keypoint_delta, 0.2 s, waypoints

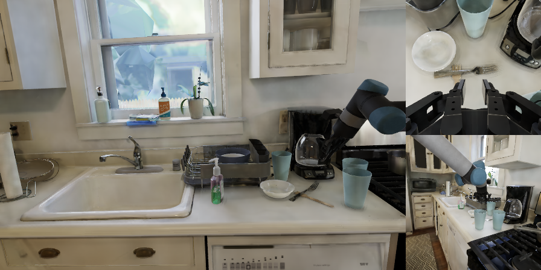R 455 293 908, -27 87 40, 84 2 53, 26. Camera 464, -1 21 98, 100 4 0

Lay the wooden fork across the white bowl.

R442608498541524445531524443
